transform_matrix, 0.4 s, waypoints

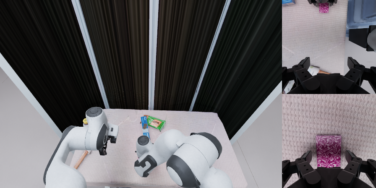R 349 43 17, 0 1 -100, -100 0 0, 76. L 325 257 309, -1 2 -100, -100 2 1, 85. Camera -64 29 1151, 70 3 -72, 3 -100 -2
right matrix: 0.003 -1.000 0.001 0.349 -1.000 -0.003 0.007 0.043 -0.007 -0.001 -1.000 0.017; gripper: 0.076
left matrix: -0.020 -1.000 -0.009 0.325 -1.000 0.020 0.015 0.257 -0.015 0.009 -1.000 0.309; gripper: 0.085

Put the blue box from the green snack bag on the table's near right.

right matrix: -0.047 -0.999 0.001 0.363 -0.999 0.047 0.006 0.042 -0.006 -0.001 -1.000 0.093
